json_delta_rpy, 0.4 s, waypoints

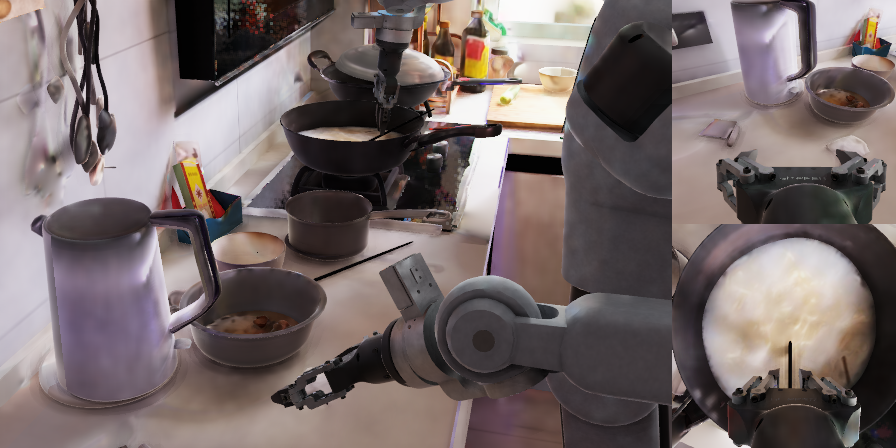R 585 -514 142, 9 6 -99, 58 -81 0, 25. L 303 335 110, 79 -22 -56, -27 -96 0, 102. Camera -86 1026 655, 41 -82 -40, -89 -45 1

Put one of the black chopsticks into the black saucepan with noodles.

{"right": {"position": {"x": -41.9, "y": 20.4, "z": 81.2}, "rotation": {"roll": -5.0, "pitch": -10.8, "yaw": 0.4}, "grip": 0.59}}
